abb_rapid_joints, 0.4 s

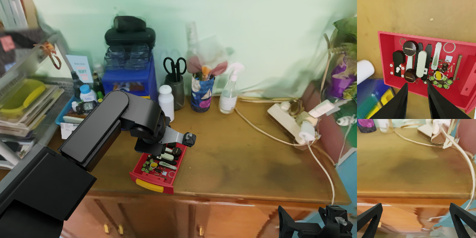R joints 3 5 -2 -113 -6 -1 43, 437 -240 14, 92 -2 -39, -2 -100 0, 99. L joints 69 -18 -53 56 33 -75 -69, 588 126 79, 28 -9 -96, -93 22 -29, 28. Camera 240 63 550, 69 2 -72, 2 -100 -1
T_ROB_R: MoveAbsJ [2.8,5.5,-2.5,-112.7,-5.8,-1.0,42.9], vmax, fine, tool0;
T_ROB_R: g_MoveTo 99.1;
T_ROB_L: MoveAbsJ [68.7,-18.1,-52.7,56.1,33.1,-75.0,-69.5], vmax, fine, tool0;
T_ROB_L: g_MoveTo 28.2;

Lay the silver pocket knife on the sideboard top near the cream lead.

T_ROB_L: MoveAbsJ [75.9,-12.3,-61.7,43.4,20.7,-81.0,-52.3], vmax, fine, tool0;
T_ROB_L: g_MoveTo 28.8;
